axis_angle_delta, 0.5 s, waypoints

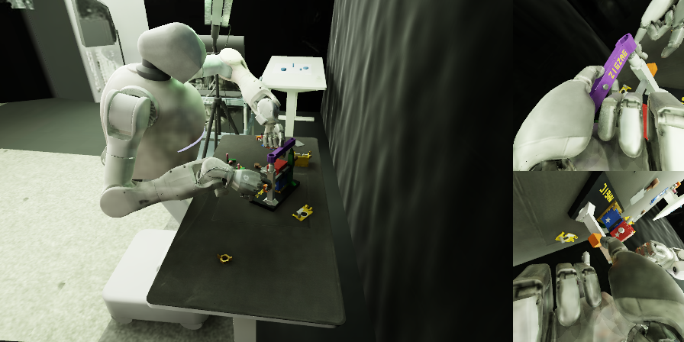R 418 -138 135, 36 52 -77, -84 55 -2, 36, tips -54 -73 197, -51 -116 196, -28 -80 96, -7 -84 89, 10 -90 78. L 489 -10 235, 9 -100 -2, -2 1 -100, 24, tips -43 77 194, -42 110 194, -25 77 97, -6 79 93, 13 85 83. Camera 473 -1095 816, -6 84 -53, 100 7 0

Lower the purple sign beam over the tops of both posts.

right position: 0.0 0.0 0.0; rotation: 0.40 -0.63 0.66 0.1; gripper: 3.7; thumb: 0.0 0.0 0.0; index: 0.0 0.1 0.0; ring: 0.0 0.0 0.0
left position: 0.1 -0.1 -0.6; rotation: -0.72 -0.53 0.44 0.1; gripper: 0.0; index: 0.0 0.0 0.0; little: 0.0 0.0 0.0
